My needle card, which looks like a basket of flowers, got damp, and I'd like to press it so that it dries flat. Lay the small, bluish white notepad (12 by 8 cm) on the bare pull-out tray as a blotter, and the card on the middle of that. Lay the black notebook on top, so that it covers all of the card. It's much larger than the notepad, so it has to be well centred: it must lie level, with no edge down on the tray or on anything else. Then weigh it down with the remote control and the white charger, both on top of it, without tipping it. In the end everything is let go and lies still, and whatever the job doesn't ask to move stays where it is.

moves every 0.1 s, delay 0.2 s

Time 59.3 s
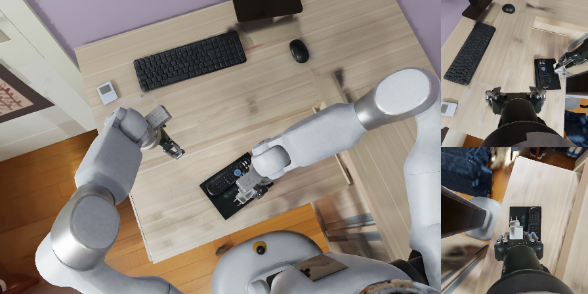C574 R523806299486598488438501578047e597673330 L467782335528594521561500421101e444650253

R498512500500502501490
R498508500e491499498
R499507500e489496497
R499506503
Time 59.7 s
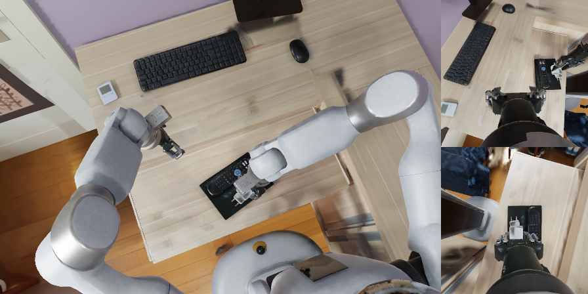C574 R522811299486598489440500580047e594675330 L467782335528594521561500421101e444650253

R499507503
R499507501
R499507501
R498504502500500500517
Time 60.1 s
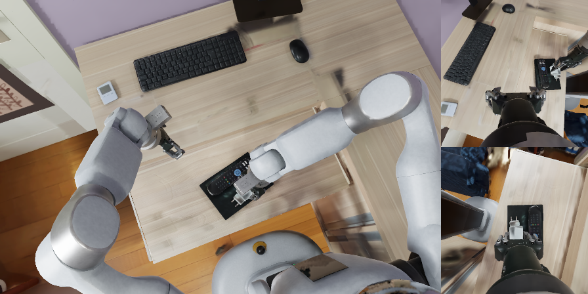C574 R522814299486598489440500580047e591675329 L467782335528594521561500421101e444650253

R498501502500500500517
R499499501500500500514
R499499500500500500505
hold
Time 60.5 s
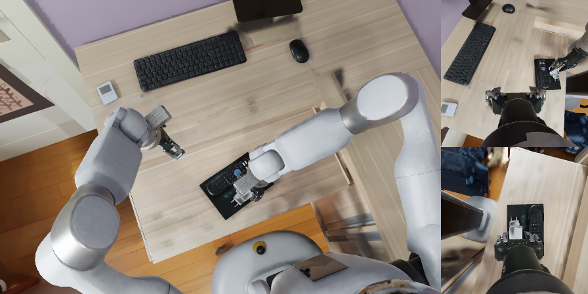C574 R522816299486598489440500580060e591676329 L467782335528594521561500421101e444650253

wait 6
R500494500
R500488500
R506472502500500500539
R513460504500500500539
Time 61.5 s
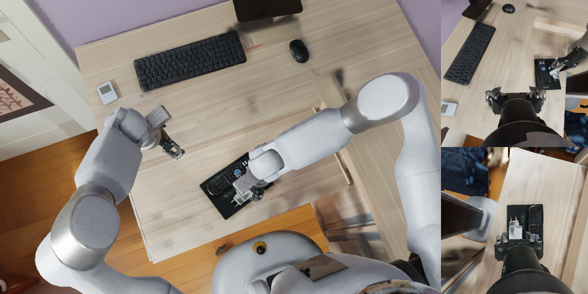C574 R522814299486598489440500580062e592674329 L467782335528594521561500421101e444650253

R516463508501500501528
R519472507500499501510
R521477506e516469492
R520477507e514468490
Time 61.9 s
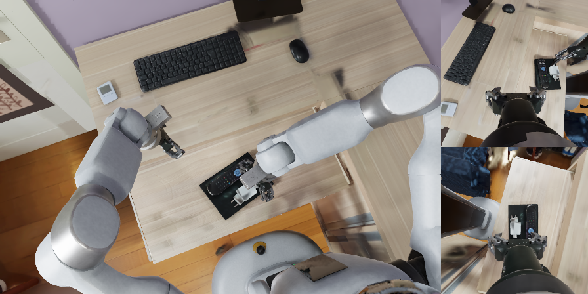C574 R527800302486598489440500580100e599663328 L467782335528594521561500421101e444650253

R520477508
R520477507
R520477507
R520477507e517472486
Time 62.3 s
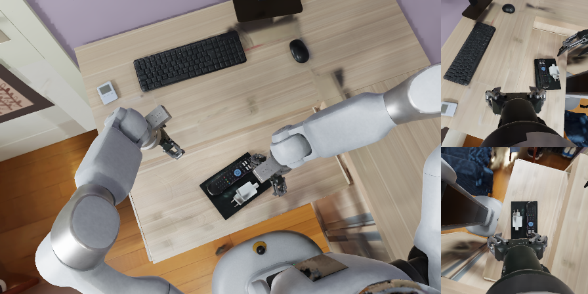C574 R535791304486598489440500580101e606652325 L467782335528594521561500421101e444650253

R512487504e507481490
R505496502
R502501498
hold
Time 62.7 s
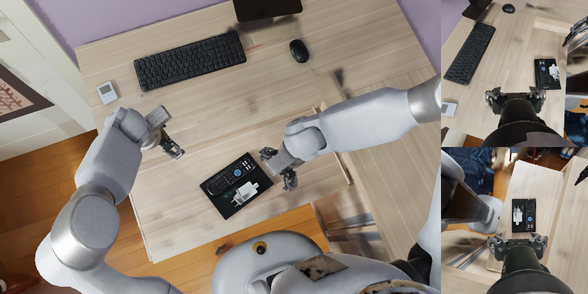C574 R540784307486598489439500580101e612644321 L467782335528594521561500421101e444650253

hold
hold
hold
hold
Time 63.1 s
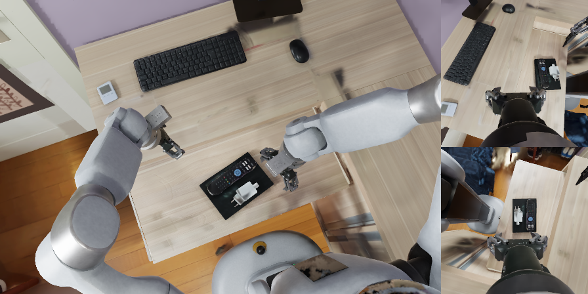C574 R540784307486598489439500580101e612644321 L467782335528594521561500421101e444650253

hold
hold
hold
hold
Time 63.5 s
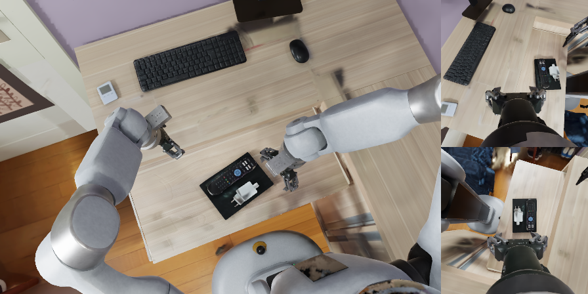C574 R541784307486598489439500580101e612644321 L467782335528594521561500421101e444650253

hold
hold
hold
hold
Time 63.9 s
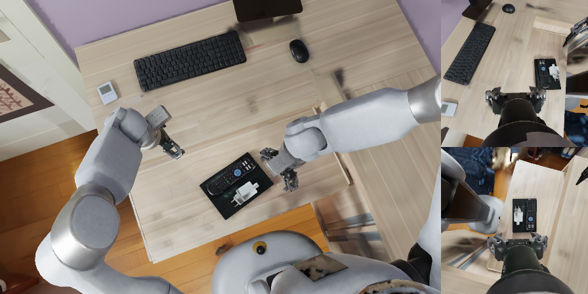C574 R541784307486598489439500580101e612644321 L467782335528594521561500421101e444650253

hold
hold
hold
hold
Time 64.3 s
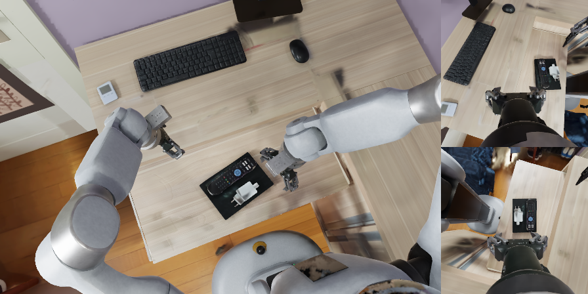C574 R541784307486598489439500580101e612644321 L467782335528594521561500421101e444650253

done
